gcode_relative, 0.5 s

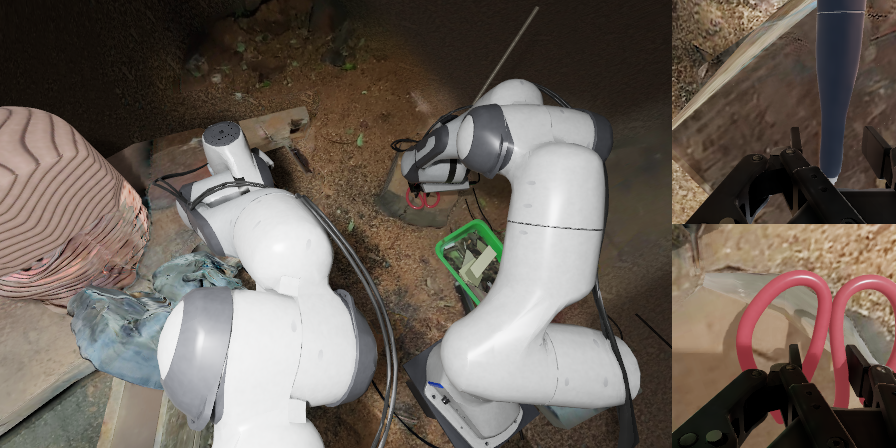R 485 -581 153, -4 5 -100, 42 91 2, 37. L 617 -22 351, 8 6 -100, 50 86 9, 49. Camera 116 -2 1186, 37 -23 -90, -52 -85 0

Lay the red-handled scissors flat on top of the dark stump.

T1 G91 G1 X0.0 Y-0.1 Z-13.1 A0.0 B-0.3 C0.1 S0.4
T2 G91 G1 X0.0 Y0.0 Z0.0 A0.0 B0.0 C0.0 S49.8
